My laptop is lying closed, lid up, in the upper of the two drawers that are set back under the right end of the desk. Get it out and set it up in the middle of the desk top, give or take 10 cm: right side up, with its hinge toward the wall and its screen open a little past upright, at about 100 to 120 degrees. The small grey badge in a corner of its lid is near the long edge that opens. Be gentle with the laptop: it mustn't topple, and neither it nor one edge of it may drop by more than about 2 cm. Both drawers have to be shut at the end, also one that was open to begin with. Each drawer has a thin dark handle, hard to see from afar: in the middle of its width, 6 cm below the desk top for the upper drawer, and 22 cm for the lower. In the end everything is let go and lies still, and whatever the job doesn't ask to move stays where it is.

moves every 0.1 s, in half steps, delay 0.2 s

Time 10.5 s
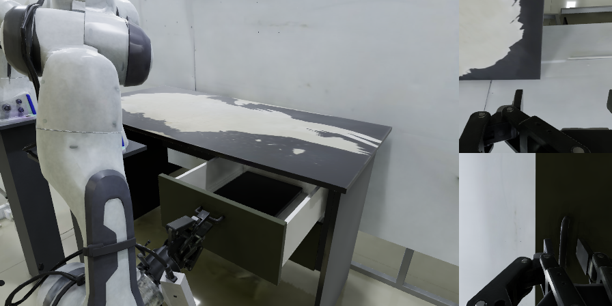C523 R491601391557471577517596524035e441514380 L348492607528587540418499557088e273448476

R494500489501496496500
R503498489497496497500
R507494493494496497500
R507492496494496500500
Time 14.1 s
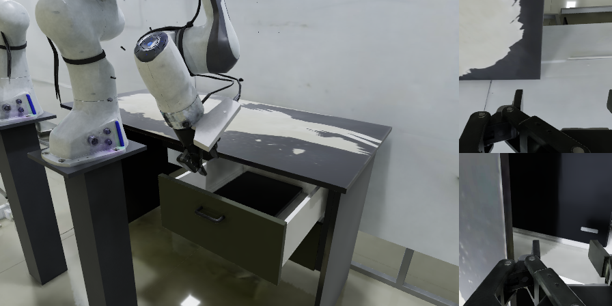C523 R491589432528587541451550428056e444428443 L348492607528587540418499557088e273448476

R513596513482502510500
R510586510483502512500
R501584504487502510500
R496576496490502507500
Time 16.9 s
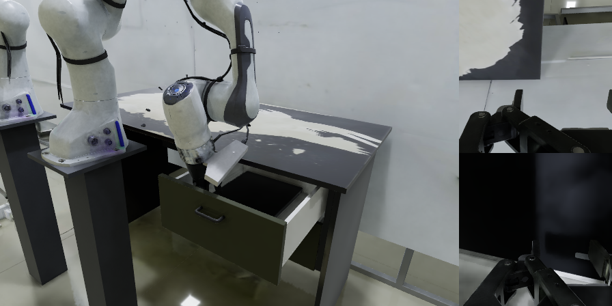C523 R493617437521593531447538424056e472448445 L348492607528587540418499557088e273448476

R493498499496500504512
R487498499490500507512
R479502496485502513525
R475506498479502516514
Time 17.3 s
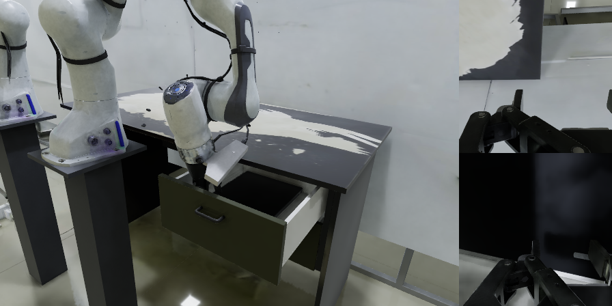C523 R492617436520593529447536423061e473448446 L348492607528587540418499557088e273448476

R473510496478502517520
R473516493479500519508
R477520492482502516507
R484524493487504513500
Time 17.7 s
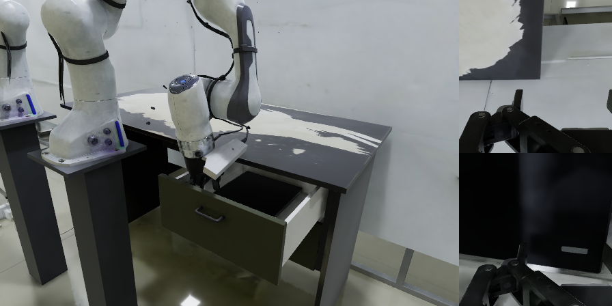C523 R489617434514597519445523420084e473449450 L348492607528587540418499557088e273448476

R490526496492504509500
R494524500499504504500
R499522501
R500520503504502499500
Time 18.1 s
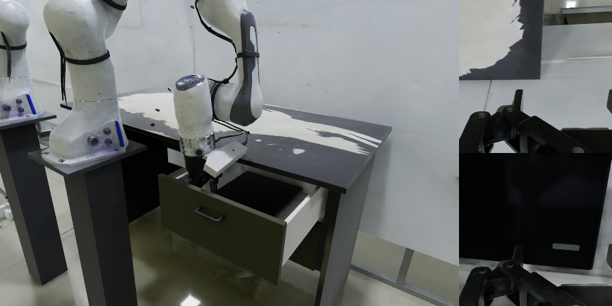C523 R487620433509599512445515418088e476451454 L348492607528587540418499557088e273448476

R504518504508502494500
R503514506508502494500
R503510503507500496500
R504506501
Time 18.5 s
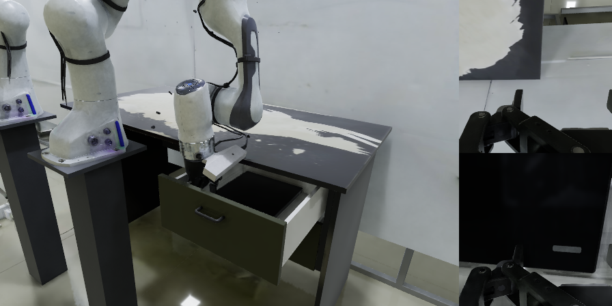C523 R486622434509599513444516419088e477453454 L348492607528587540418499557088e273448476

R503504500
R503504500
R503504500
R503504500
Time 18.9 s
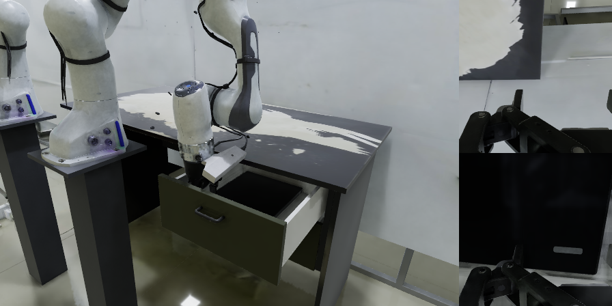C523 R487622434510599514444517419088e477454454 L348492607528587540418499557088e273448476

hold
hold
hold
hold
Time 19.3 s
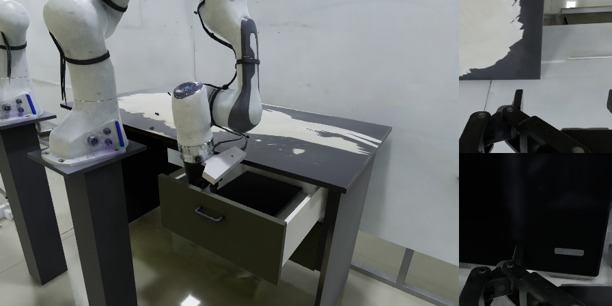C523 R487623434511598515444518419088e478454453 L348492607528587540418499557088e273448476

hold
R497500500
R497500500
R497500500
R497500500
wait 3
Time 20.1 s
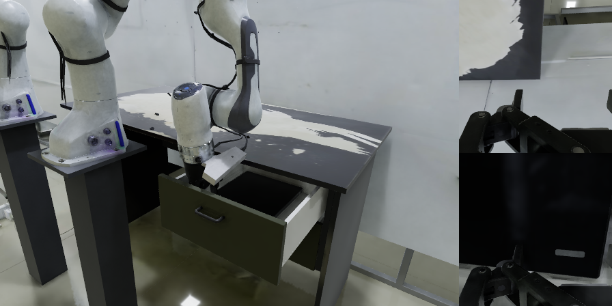C523 R487623434511598516444519419088e478454453 L348492607528587540418499557088e273448476

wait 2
R500498500
R500498503500502500500
R503498506504502499500
R506496508506502497500
R507494510508502494500
R507492510511504491500
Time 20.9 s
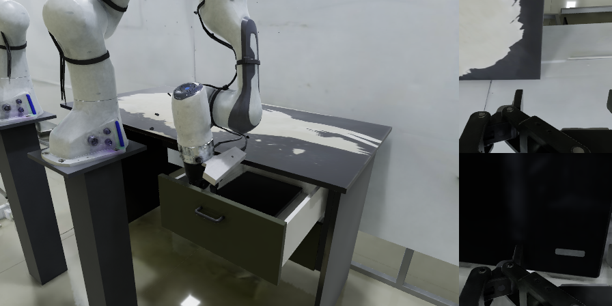C523 R487623434511598516445519419088e478454453 L348492607528587540418499557088e273448476

R509490511515502490500
R506488511517502488500
R503484511518502487500
R500482511517500488500
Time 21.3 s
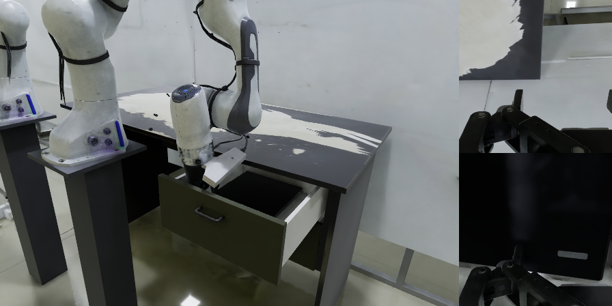C523 R488623435513597519445523420088e478454451 L348492607528587540418499557088e273448476

R499480510515500487500
R499478510515500487500
R500476511517500486500
R499474510517500486500
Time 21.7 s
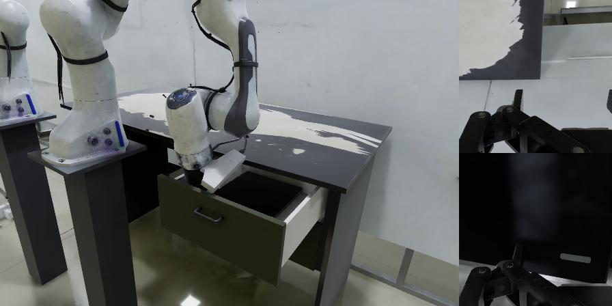C523 R489624435516595525445530422088e477454447 L348492607528587540418499557088e273448476

R502472513518498484500
R502470513521498481500
R502472513520500483500
R502472513520500483500
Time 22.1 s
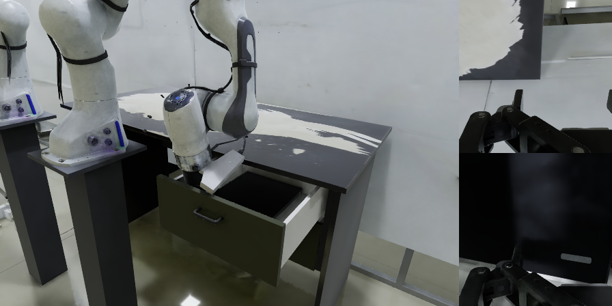C523 R489624435517595527445532423089e477454446 L348492607528587540418499557088e273448476

R502472513520500483500
R502472513520500483500
R502472513520500483500
R502472513520500483500
R502472513520500483500
R502472513520500483500
R502474513517500483500
R500476511515500484500
R500480508511500489500
R500486506507500490500
R499490504504500493500
R499494501499500496500
R499494501
R499494501
R500492503
R500492503
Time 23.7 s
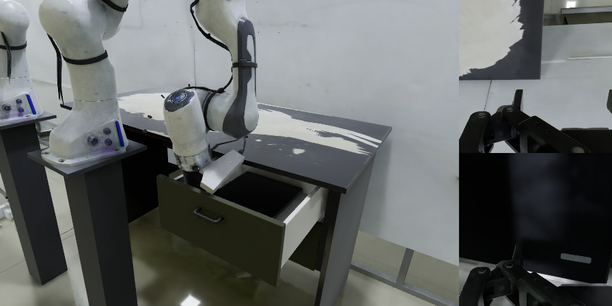C523 R489624435516595527445531422088e477454446 L348492607528587540418499557088e273448476

R500492503
R500492503
R500492503
R500492503
R500490503
R500486503
R500480503
R500474503499500496500
R500468503
R500462503
R500462503
R500462503
R500462503
R500462503
R500462503
R500462503
R500462503
R500462503
R500462503
R500462503497500497500
R501464504
R501464504
R501464504496500499500
R501464504
R503468506
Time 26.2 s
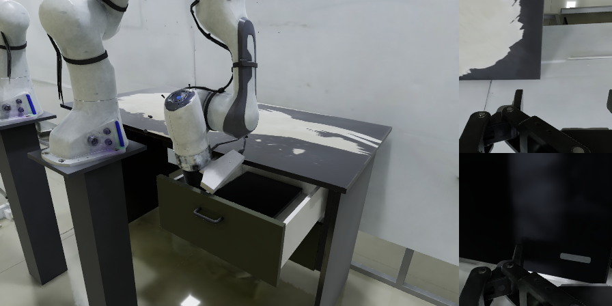C523 R488624435516595526445530422088e477454446 L348492607528587540418499557088e273448476

R506472506
R509478506
R510486504
R510494504
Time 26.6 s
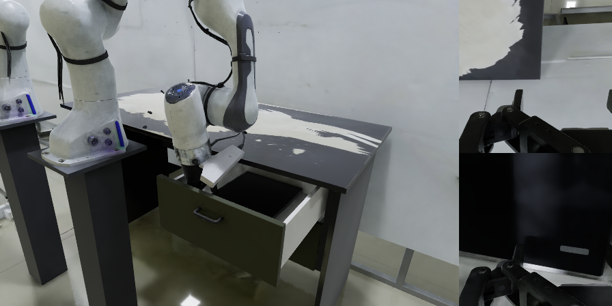C523 R487620435515596524446528421088e475451448 L348492607528587540418499557088e273448476

R510502504
R507508504
R506510506
R506510506
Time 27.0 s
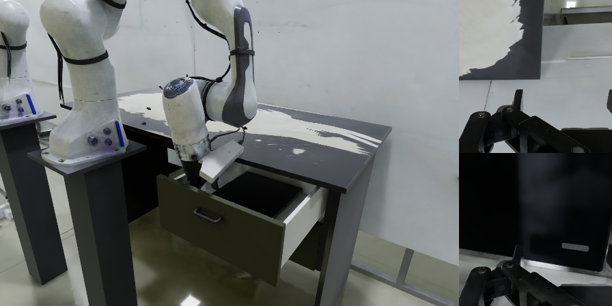C523 R488618435516596524445529421088e473449448 L348492607528587540418499557088e273448476

R506510503
R503508500
R503508497
R503508497
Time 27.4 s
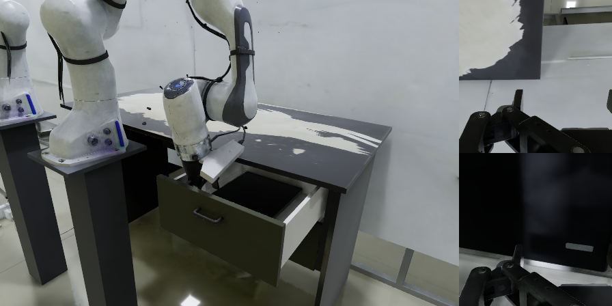C523 R488618436517595525446530422088e473449448 L348492607528587540418499557088e273448476

R503508497
R503508497
R503508497
R501508499
R500506497
R500504497
hold
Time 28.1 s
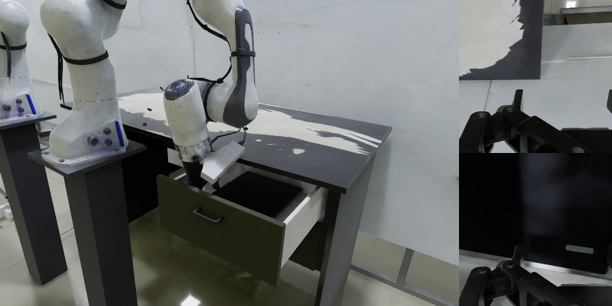C523 R489619436517595525446530422088e474450448 L348492607528587540418499557088e273448476

hold
hold
hold
R504496501500500497488
R509492503501500496488
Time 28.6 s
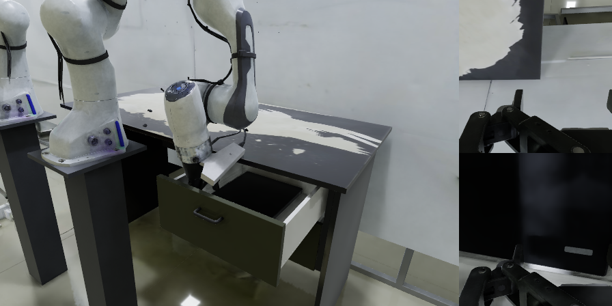C523 R489620436516596525446529422088e474450448 L348492607528587540418499557088e273448476

R514490505503500491468
R524488512504500487479
R530484515505498483460
R500500500500500500500
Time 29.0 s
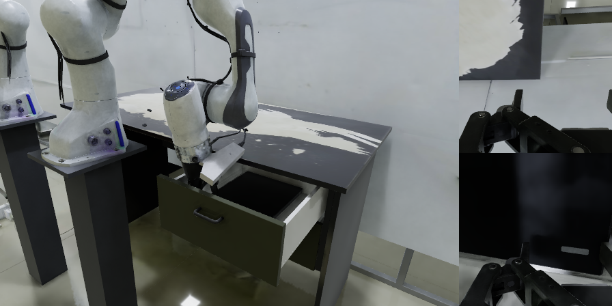C523 R488619434517596524445529422068e474450448 L348492607528587540418499557088e273448476

R500500500500500500505
R497500500499500501520
R497500500499500501523
R497500500499500501511
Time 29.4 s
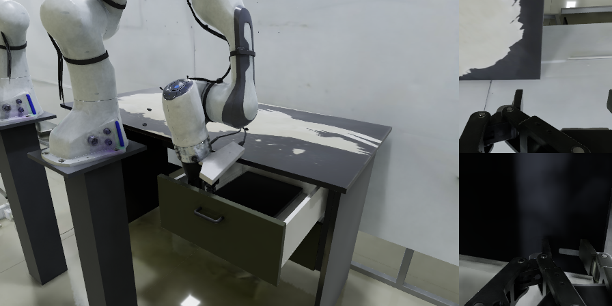C523 R489619434518596523444530422043e474449448 L348492607528587540418499557088e273448476

R496500499
R496500499
R497492500499500501489
R499482501499500501489
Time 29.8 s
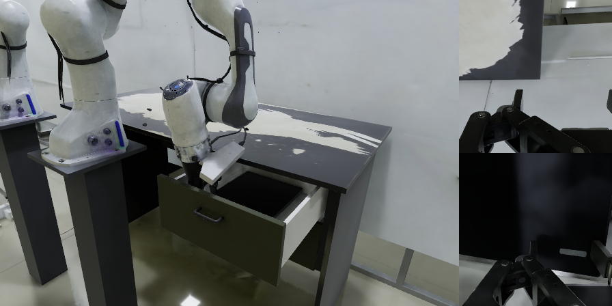C523 R489619434518595524444530422060e474449448 L348492607528587540418499557088e273448476

R504468504500500500488
R511454511
R526452519506496489483
R536454526508492480484
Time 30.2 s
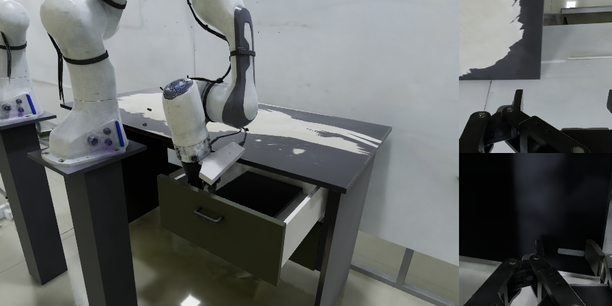C523 R489618434517596523443529423048e474449448 L348492607528587540418499557088e273448476

R527460524510492481485
R524466524510492479483
R522472521510494476484
R521474518508494474484
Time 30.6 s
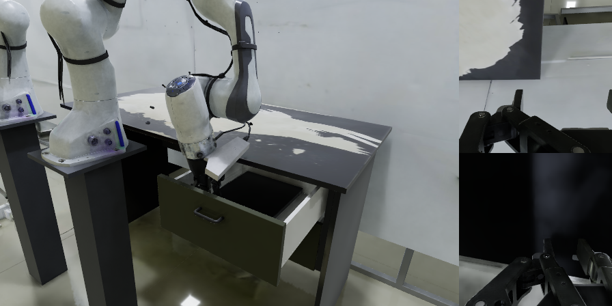C523 R494616436522594525446533423032e472447448 L348492607528587540418499557088e273448476

R514474511507496479500
R513474510505496480484
R514476508505496480484
R516476510505496480485
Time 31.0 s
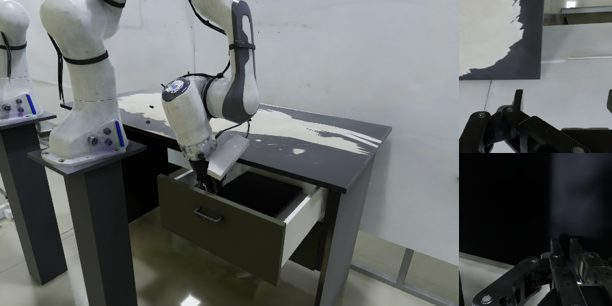C523 R497615438528592529450540423015e472447448 L348492607528587540418499557088e273448476

R516478510507496479500
R514480508505496480500
R509480506504496484500
R501482501503498489500
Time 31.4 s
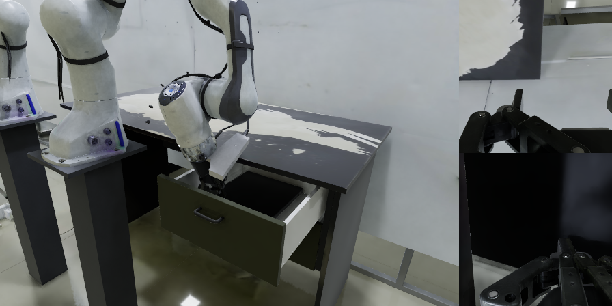C523 R500615440534589532453545424000e472447447 L348492607528587540418499557088e273448476

R499484501501498490500
R499484501501498490500
R497484500500498492500
R496484501501498493500
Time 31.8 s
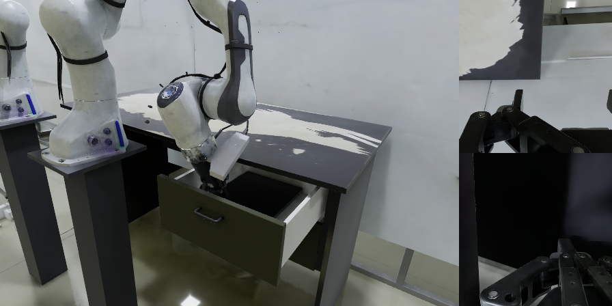C523 R501614440536588533455547424000e472447446 L348492607528587540418499557088e273448476

R496484499501498493500
R500484500
R503484500
R504486501
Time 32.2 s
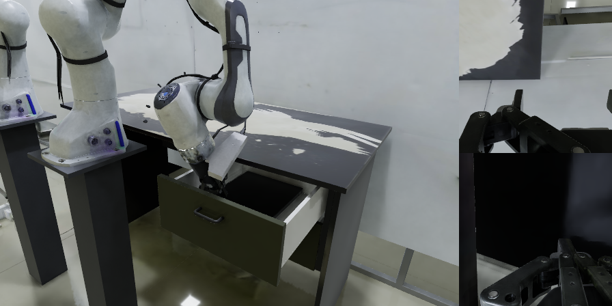C523 R500614440537586534457548424000e471447445 L348492607528587540418499557088e273448476

R503490503
R501496504
hold
R497504503
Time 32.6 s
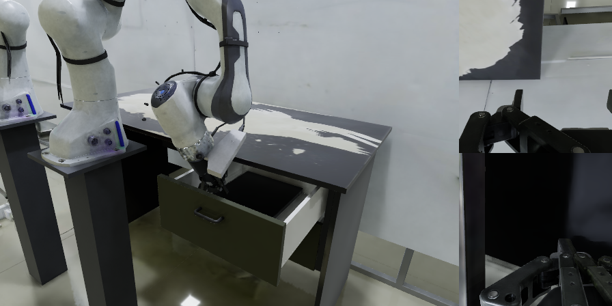C523 R501612440539586533457549424000e470446445 L348492607528587540418499557088e273448476

R499506501
R499506501
R500506503
R500506503
R500506503
R499506501
R499506501
R500504500
R500504500
R500504500
R499504499
R499504499
R499504499
R499504499
R503510500
R504516501501500499500
R510526504504500496500
R517534505507500493500
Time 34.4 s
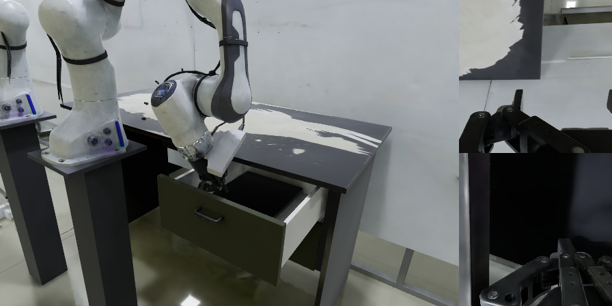C523 R500612441539586534457549424000e470446445 L348492607528587540418499557088e273448476

R520536505506498491500
R518538501506498491500
R515532496504498493500
R515526493503500494500
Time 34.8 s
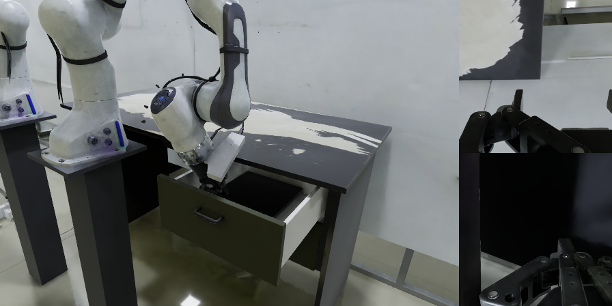C523 R501615442540584536458552425000e472448445 L348492607528587540418499557088e273448476

R514520488501500493500
R514516488500502494500
R513514490500502494500
R513516490
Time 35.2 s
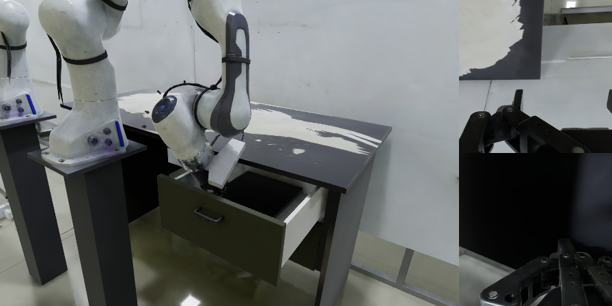C523 R501619443540584537459553425000e475452445 L348492607528587540418499557088e273448476

R510520490
R510524490
R507532487
R505542483500500497500
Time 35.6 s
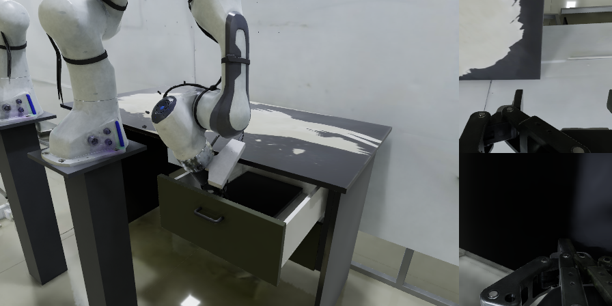C523 R502619443541584537459553425000e476452445 L348492607528587540418499557088e273448476

R508548477499500499500
R508556472496500499500
R521556464
R532556456
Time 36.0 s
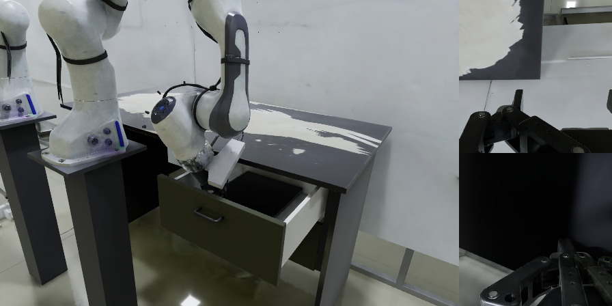C523 R502619443541583537459553425000e476452444 L348492607528587540418499557088e273448476

R542556449
R553556440
R500500500500500500500
R500500500
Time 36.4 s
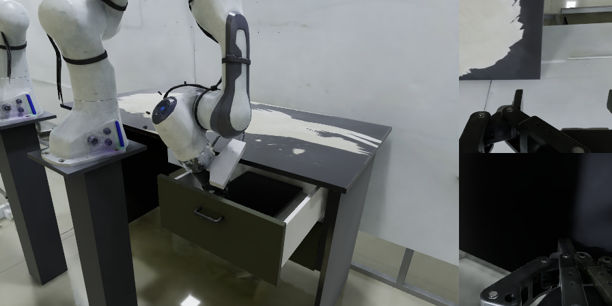C523 R503619442542583537460553425000e476452444 L348492607528587540418499557088e273448476

R492500506
R493500504
R493500504
R490494499500500503500
R489490494502502507500
R484488487502502516500
R481486479502502524500
R483490478500502525500
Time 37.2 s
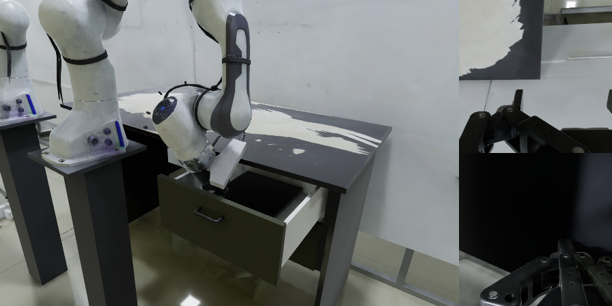C523 R503619442541584536459553425000e476452445 L348492607528587540418499557088e273448476

R493494482500500520500
R503498489502500513500
R503502491500498508500
R503506491500498506500
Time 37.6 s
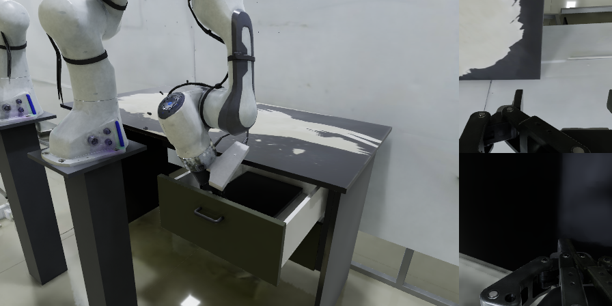C523 R500619440533587536453548426000e475452445 L348492607528587540418499557088e273448476

R503510491
R503514491
R503518491
R503522491
R503526491
R500530489
R500534486499498507500
R498538484499498507500
R497542483496498507500
R497542483496498507500
R497542483496498507500
R497542483496498507500
R497542483496498507500
R497542483496498507500
R497542483496498507500
R497542483496498507500
R497542483496498507500
R501542479496498507500
R504542476496498507500
R510540473496498507500
R515540467496498507500
R519538463496498507500
R526538459496498507500
R530536454496500507500
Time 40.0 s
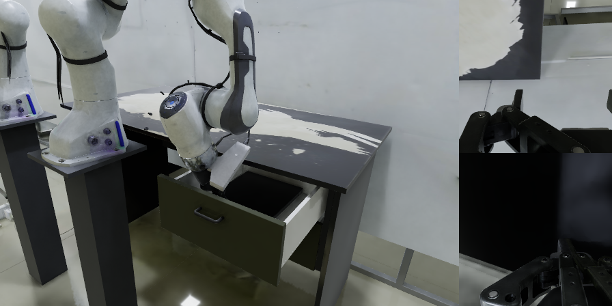C523 R500619440532588536452548426000e475452445 L348492607528587540418499557088e273448476

R532536453497500506500
R500500500500500500500
hold
R494498503
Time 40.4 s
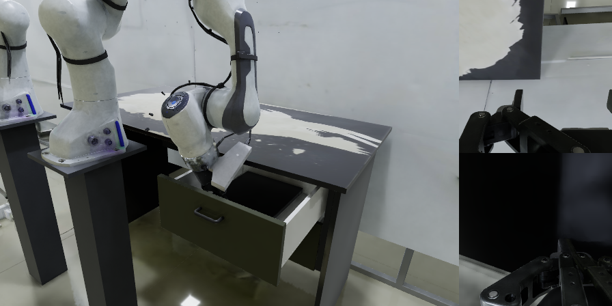C523 R501619439532588535452547426000e475452445 L348492607528587540418499557088e273448476

R494498503
R492490500
R490482499
R487468496500492497500
R483456492499486496500
R482452493497472492500
R484448493497460489500
R487450496497452486500
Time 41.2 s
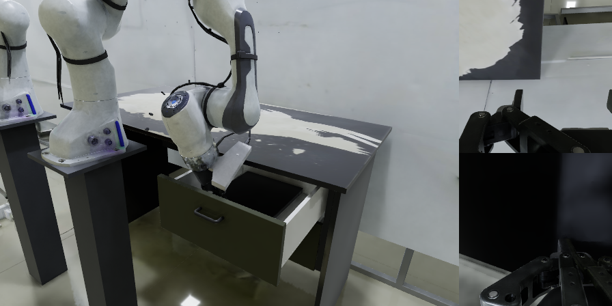C523 R500619439531588536455547424000e475451445 L348492607528587540418499557088e273448476

R487454499497448483500
R489460503498448482500
R487464504501448482500
R486466506501448482500
